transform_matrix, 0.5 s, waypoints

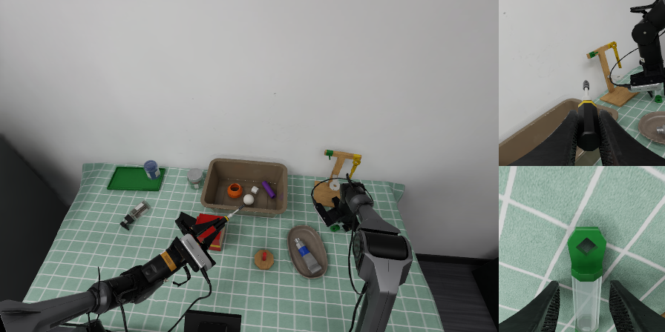R 424 -363 18, 8 -18 -98, 90 43 -1, 38. L 266 47 249, 72 -69 -1, -66 -69 -31, 14. Camera -58 -51 872, 65 4 -76, 7 -100 1
right matrix: -0.422 0.903 0.079 0.424 0.884 0.429 -0.184 -0.363 -0.200 -0.008 -0.980 0.018; gripper: 0.038
left matrix: -0.208 -0.659 0.723 0.266 -0.232 -0.685 -0.690 0.047 0.950 -0.311 -0.010 0.249; gripper: 0.014

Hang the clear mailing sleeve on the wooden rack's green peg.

right matrix: -0.418 0.903 0.097 0.425 0.883 0.429 -0.189 -0.364 -0.212 0.006 -0.977 0.016; gripper: 0.039
left matrix: -0.208 -0.659 0.723 0.266 -0.236 -0.683 -0.691 0.047 0.949 -0.314 -0.013 0.250; gripper: 0.000
